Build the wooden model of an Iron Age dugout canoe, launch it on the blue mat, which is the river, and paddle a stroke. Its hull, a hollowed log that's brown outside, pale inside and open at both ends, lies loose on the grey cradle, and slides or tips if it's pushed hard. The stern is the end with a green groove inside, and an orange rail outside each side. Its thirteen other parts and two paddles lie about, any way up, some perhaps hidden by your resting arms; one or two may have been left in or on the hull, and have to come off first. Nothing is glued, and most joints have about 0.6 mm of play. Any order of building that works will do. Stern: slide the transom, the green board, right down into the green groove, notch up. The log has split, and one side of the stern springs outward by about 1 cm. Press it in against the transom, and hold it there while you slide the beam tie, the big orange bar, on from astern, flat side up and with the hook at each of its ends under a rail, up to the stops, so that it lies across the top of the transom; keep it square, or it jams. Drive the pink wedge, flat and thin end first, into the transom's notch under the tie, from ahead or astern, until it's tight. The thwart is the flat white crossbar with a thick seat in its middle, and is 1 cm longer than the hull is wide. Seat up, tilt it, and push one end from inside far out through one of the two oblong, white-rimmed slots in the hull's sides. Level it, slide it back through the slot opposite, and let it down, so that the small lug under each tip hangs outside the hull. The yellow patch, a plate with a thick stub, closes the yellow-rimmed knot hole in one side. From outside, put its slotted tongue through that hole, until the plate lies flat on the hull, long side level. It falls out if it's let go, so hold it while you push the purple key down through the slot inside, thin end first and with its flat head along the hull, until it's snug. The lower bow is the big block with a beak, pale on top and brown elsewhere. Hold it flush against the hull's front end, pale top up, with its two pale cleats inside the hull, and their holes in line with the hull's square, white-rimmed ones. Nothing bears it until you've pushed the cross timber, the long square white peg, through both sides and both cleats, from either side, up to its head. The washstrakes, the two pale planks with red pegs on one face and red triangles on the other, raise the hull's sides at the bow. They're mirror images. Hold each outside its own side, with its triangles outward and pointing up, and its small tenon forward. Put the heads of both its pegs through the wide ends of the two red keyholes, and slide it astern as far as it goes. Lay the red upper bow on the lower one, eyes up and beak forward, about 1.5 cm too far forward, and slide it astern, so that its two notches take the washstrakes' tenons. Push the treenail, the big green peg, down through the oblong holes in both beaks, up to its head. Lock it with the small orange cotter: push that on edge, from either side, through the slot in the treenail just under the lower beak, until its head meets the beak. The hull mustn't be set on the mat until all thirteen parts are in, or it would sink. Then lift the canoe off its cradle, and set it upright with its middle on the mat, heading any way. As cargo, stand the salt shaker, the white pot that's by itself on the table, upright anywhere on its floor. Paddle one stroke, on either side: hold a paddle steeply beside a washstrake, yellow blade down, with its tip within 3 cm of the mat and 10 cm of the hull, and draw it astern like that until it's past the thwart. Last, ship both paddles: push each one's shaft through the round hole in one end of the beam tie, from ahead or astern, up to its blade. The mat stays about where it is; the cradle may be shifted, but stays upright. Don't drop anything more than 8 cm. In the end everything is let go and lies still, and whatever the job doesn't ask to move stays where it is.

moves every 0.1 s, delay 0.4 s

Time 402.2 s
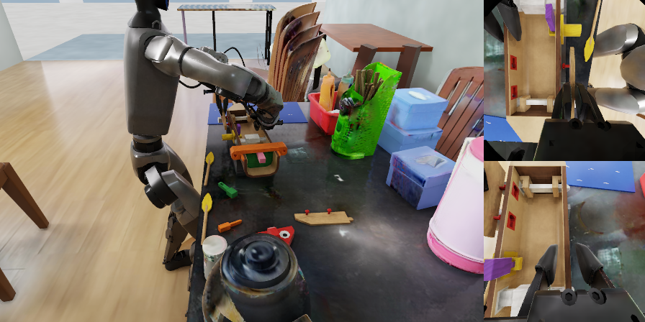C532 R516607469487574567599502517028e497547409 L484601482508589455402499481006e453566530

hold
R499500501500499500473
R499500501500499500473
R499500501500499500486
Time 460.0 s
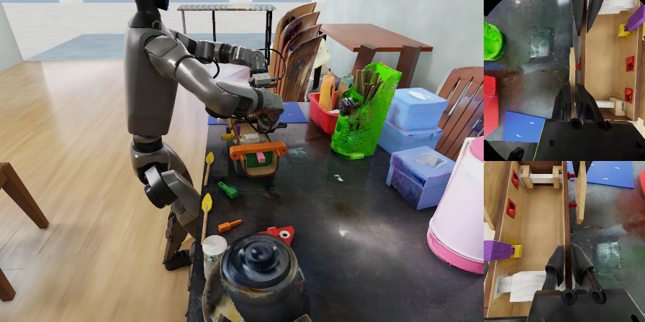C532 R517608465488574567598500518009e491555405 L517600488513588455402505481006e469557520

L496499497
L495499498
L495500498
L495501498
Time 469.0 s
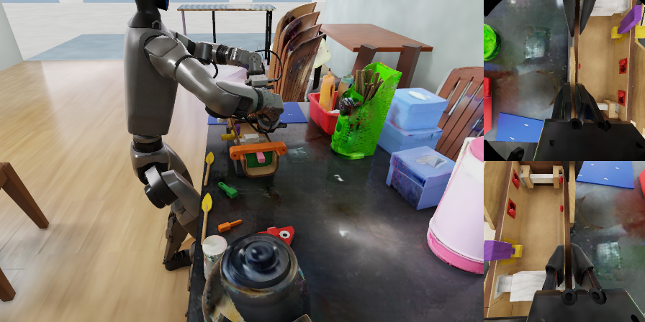C532 R517608465488574567598500518009e491555405 L514601486512588454402503480006e467558521

L498498495499501501496
L498499495
L498500494497501501496
L499500493
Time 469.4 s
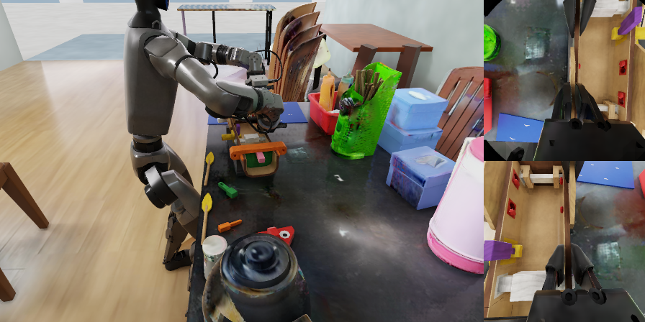C532 R517608465488574567598500518009e491555405 L514601486512588455402503480006e467558521

L499500492498501501496
L499500492
L498500493
L498500494
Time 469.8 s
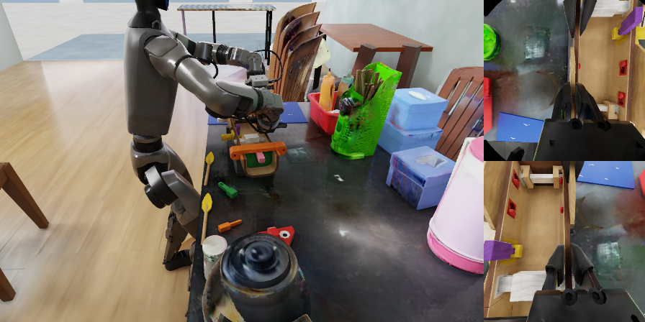C532 R517608465488574567598500518009e491555405 L514601486512588455402503480006e467558521

L498499494
L498499494
L498499494
L498499494
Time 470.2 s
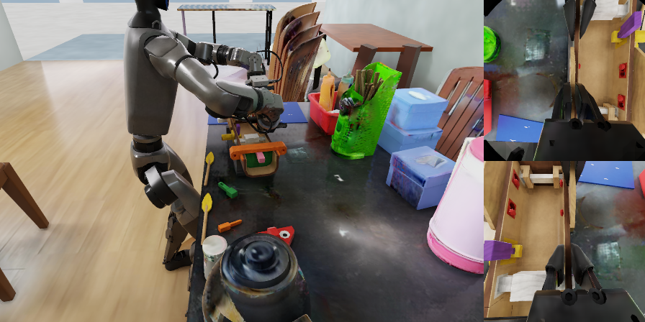C532 R517608465488574567598500518009e491555405 L514601484512588454402503480006e468558520

L498499494
L498499494
L498499494
L498499494
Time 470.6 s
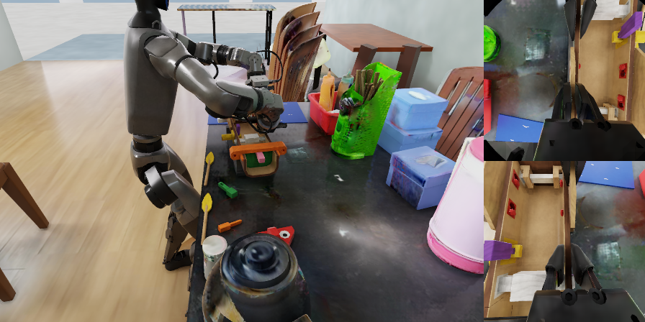C532 R517608465488574567598500518009e491555405 L514601484512588454402502479006e468558520

L498499494
L498499494
L498499494
L498499494
L498499494
R501500500500500500514 L498499494
R501500500500500500514 L498499494
R499500500500499500511 L498499495
R495500500 L498499496
R495500500 L498499496
R495500501 L498499496
R495500500 L498499496
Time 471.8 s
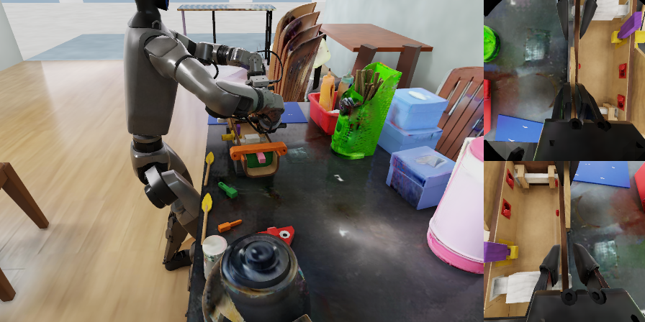C532 R518608465491574567599498516020e491555405 L514601484512588454402502479006e468558520

R496493493 L501499502500500499496
R497486487 L505499508502498498496
R497480482 L504499507502498498514
R497479483 L504500507502498499514
R499481475494497501500 L503492510501498499511
R500484468487496500500 L502485513
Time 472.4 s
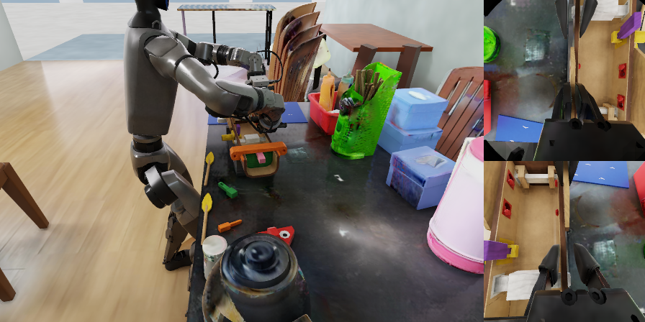C532 R519606464491574567599498516021e491554404 L514601484512588454402502480006e468558520

R499489469486496500500 L501483512
R499492467484497500500 L501482510
R499493463483498500500 L501481511
R500493463483499499500 L501481512
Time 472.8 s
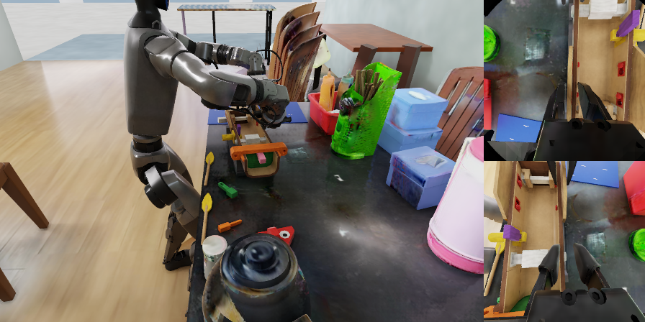C532 R521599456492577564599497516021e489547400 L514600485511589455402502480018e468558520

R499496461483499500515 L497482506503504496500
R499498458482500500515 L492483501505509494500
R499499458482500500509 L491484499506511493500
R498503457482500500500 L490488500506511493500
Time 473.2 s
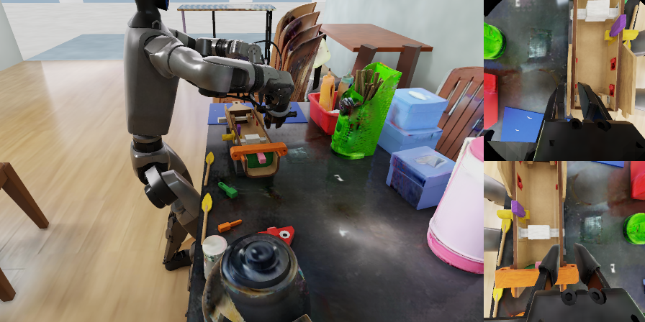C532 R523594445494586550598496517021e488540399 L513595488511589455402502480018e467555523

R497507455482499500500 L490490501507511493500
R497508453482499500500 L489491501507511494500
R496512452482498500500 L489492501507511494516
R494515452482497501500 L488494502507511494516
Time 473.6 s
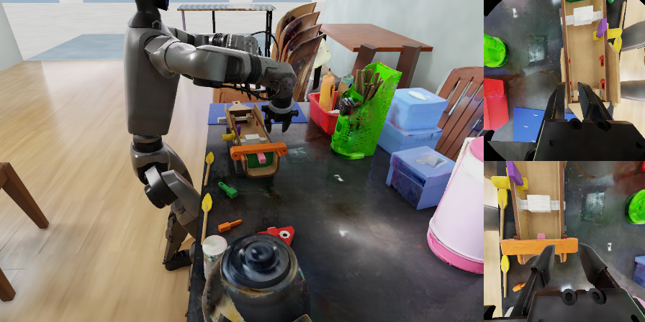C532 R524592433498594534598496518036e485535397 L509589488510590457401507491018e466552526

R493516452482497501500 L489496503507511494509e495486509
R493517452481498501500 L489497503508511494500e496485508
R492517451480499501500 L488500503507511495500
R491517453481500501500 L487502502507511496500
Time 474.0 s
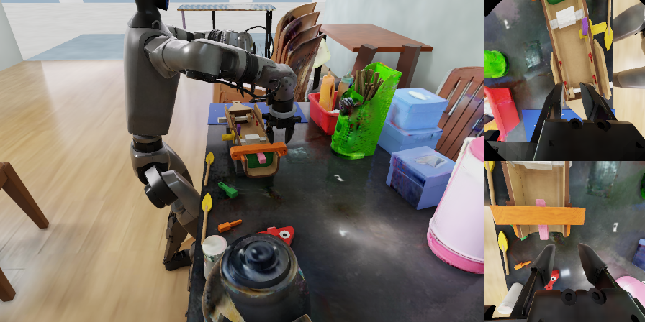C532 R525594419501599517598496520036e483533396 L504587487508592462401512506029e465550528

R490517452481500501500 L490501503507511494500
R489518450480501500500 L491501504508511493500
R489517451480502500500 L492502505507511494500
R487517453481501500500 L492502505508511494500
